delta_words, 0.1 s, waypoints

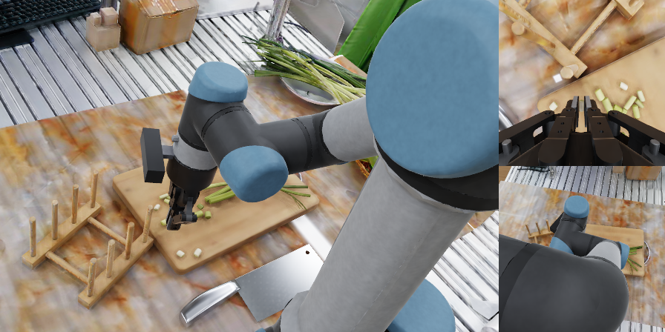R 44 738 610, -8 100 -3, -20 2 98, 7. Camera 803, 16 69 71, 97 -23 0

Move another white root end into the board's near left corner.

R right 27 down 2 near 10 tipaway 1 cw 23 tipright 4 close 7
